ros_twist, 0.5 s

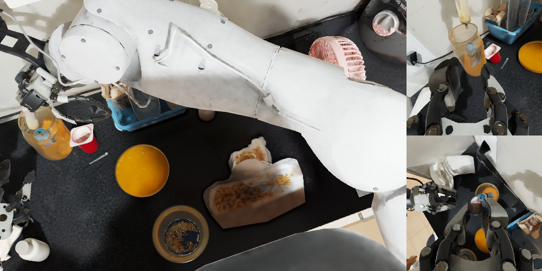R 542 178 273, 24 64 -73, 80 -56 -22, 18. L 471 254 149, 79 -55 -26, -61 -76 -24, 29. Camera 178 15 896, 31 -11 -94, -34 -94 0

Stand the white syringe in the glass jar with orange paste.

right_twist: {linear: {x: 0.025, y: 0.030, z: -0.009}, angular: {x: -0.29, y: -0.24, z: 0.01}}
right_gripper: {position: 0.003}
left_twist: {linear: {x: 0.000, y: 0.000, z: 0.000}, angular: {x: 0.00, y: 0.00, z: 0.00}}
left_gripper: {position: 0.030}
